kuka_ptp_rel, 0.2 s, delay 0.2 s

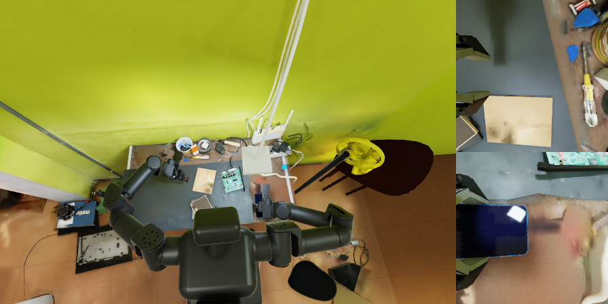R joints -27 -79 79 -133 -106 12 -56, 223 -260 30, 24 0 -97, -2 -100 0, 78. L joints -58 51 -70 -85 129 68 49, 394 225 75, -4 -17 -98, -21 -96 18, 49. Camera 13 -34 1352, 40 -2 -92, -5 -100 1

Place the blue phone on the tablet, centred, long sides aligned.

R: PTP_REL {A1 -0.02, A2 0.02, A3 -0.01, A4 0.05, A5 -0.01, A6 0.01, A7 0.03}
R: GRIP(68.0)
L: GRIP(48.7)
